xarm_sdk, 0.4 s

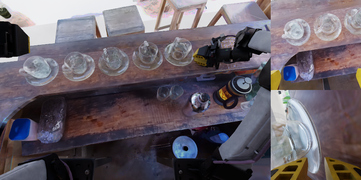R 455 -281 172, 33 75 -58, -24 -53 -82, 21. L 272 294 457, 46 2 -89, 1 -100 -2, 94. Camera 57 -1 708, 40 -1 -92, 0 -100 1
right.set_servo_cartesian([455.1, -281.1, 171.6, -125.3, 0.3, -24.0])
right.set_gripper_position(188)
left.set_servo_cartesian([271.8, 294.1, 456.9, -178.8, -27.2, 0.2])
left.set_gripper_position(850)

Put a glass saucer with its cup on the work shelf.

right.set_servo_cartesian([459.2, -269.2, 162.6, -125.5, 0.7, -24.9])
right.set_gripper_position(184)
